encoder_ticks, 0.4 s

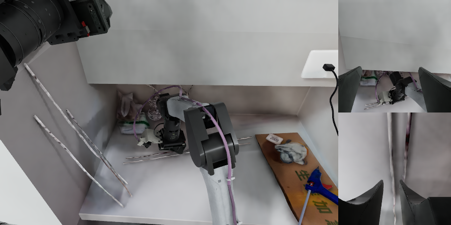R joints 20 125 98 -60 -2 -81, 408 -53 39, 4 5 -100, 98 20 5, 24. L joints -13 72 134 -59 -6 -12, 238 131 602, 99 -12 6, -13 -97 21, 87. Camera -163 -23 720, 76 1 -65, 1 -100 0
2279,3472,3161,1368,2026,1125,24,1894,2863,3575,1377,1976,1917,87

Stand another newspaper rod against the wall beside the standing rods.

2268,3504,3189,1334,2051,1097,24,1894,2863,3575,1377,1976,1917,87
